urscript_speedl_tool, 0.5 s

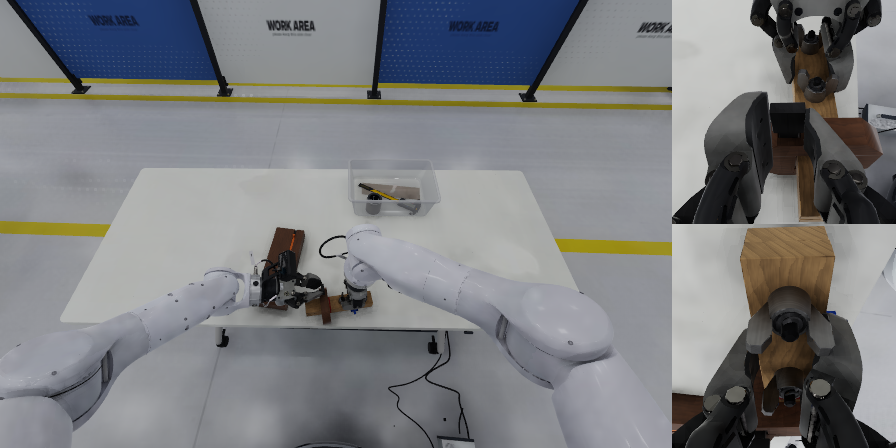R 38 761 263, -8 100 -3, 14 -2 -99, 37. L -48 713 276, 96 25 13, 14 -4 -99, 19. Camera 808, -1 83 56, 100 1 0

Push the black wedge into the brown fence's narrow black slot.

speedl(in_tool([0.000, 0.000, 0.000, 0.00, 0.00, 0.00]), a=5) # right
rq_move(255) # right
speedl(in_tool([-0.008, 0.002, 0.002, 0.01, -0.01, 0.00]), a=5) # left
rq_move(255) # left
